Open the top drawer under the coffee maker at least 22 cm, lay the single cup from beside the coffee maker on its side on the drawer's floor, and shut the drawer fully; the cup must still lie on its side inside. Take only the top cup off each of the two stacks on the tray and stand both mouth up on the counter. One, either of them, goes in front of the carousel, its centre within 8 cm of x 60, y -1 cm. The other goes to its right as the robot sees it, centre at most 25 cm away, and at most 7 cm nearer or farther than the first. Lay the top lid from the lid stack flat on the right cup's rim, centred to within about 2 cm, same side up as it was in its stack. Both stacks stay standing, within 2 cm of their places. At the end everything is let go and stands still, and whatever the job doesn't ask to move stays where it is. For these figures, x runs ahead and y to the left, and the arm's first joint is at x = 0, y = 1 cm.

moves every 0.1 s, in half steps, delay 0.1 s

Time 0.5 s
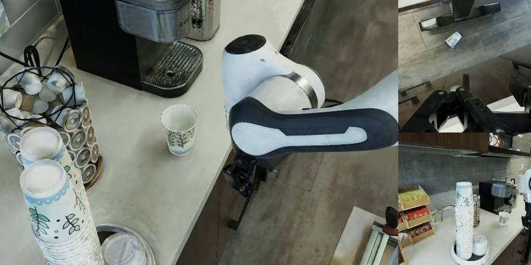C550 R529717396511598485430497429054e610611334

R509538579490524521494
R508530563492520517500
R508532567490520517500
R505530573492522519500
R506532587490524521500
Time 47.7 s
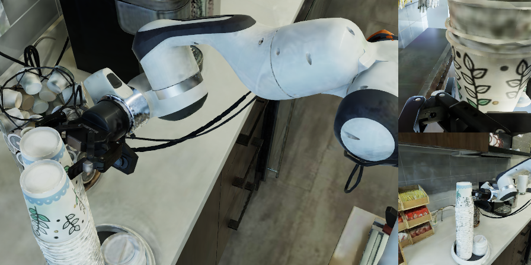C550 R437656367448473419584501446087e566621370

R496514502
R496514502
R496514502
R496514502
R496514502
R498514500
R498512500
R500508498
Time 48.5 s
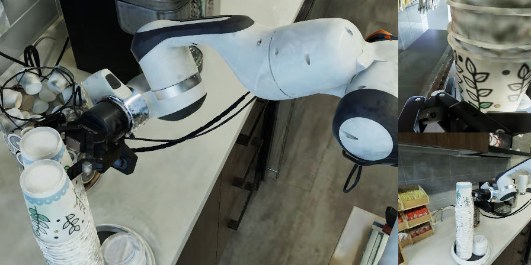C550 R437657367448473419584500446087e566621370

R500504498
hold
hold
hold
R502502498500498500460
R500502498500498500460
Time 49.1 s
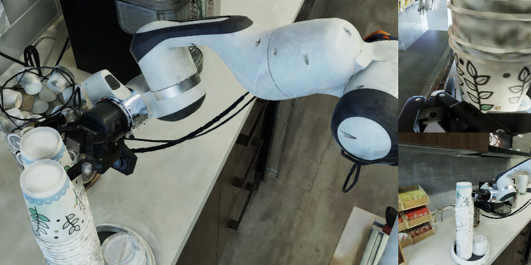C550 R437658367448474419584500446086e565622370

R500502498500498500460
R500500500500500500460
R502500500500500500460
R502500500500500500460
hold
